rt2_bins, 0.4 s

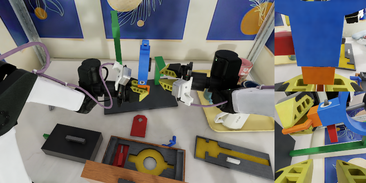R 357 -65 233, 28 96 -8, 24 1 97, 27. L 326 -12 192, -1 -100 -5, -100 1 -7, 8. Camera -81 -9 606, 70 4 -71, 5 -100 -1

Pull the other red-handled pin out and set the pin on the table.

0 131 136 128 128 116 129 180 128 128 128 128 128 128 255
